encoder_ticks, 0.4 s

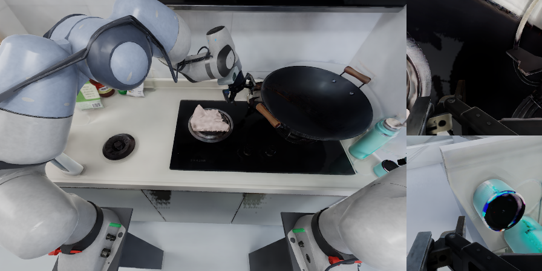R joints 32 -25 -101 -145 -11 139 -51, 223 -715 80, 21 27 -94, 11 95 30, 88. L joints -30 44 -11 -88 -23 144 135, 563 -167 74, -2 -42 -91, 43 -82 37, 87. Camera -102 -3 687, 59 3 -81, 3 -100 -1
2414,1761,899,402,1924,3629,1472,88,1704,2550,1928,1050,1782,3682,3585,87

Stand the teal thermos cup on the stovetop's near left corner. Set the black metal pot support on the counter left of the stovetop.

2488,1749,824,393,1911,3672,1480,88,1654,2647,1959,1200,1806,3649,3509,88
